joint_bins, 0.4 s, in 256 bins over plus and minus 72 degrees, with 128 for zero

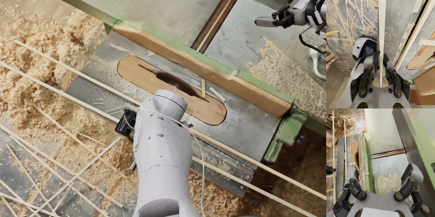R joints -30 -38 77 -100 -27 6 79, 563 -340 270, 80 24 -55, 26 -96 -3, 121. L joints -45 -99 65 -74 -121 44 -31, 466 47 39, 2 0 -100, 50 -87 1, 8. Camera 276 172 947, 29 -19 -94, -56 -83 0

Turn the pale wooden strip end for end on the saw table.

128 128 128 128 128 128 128 255 130 128 128 127 127 126 131 0
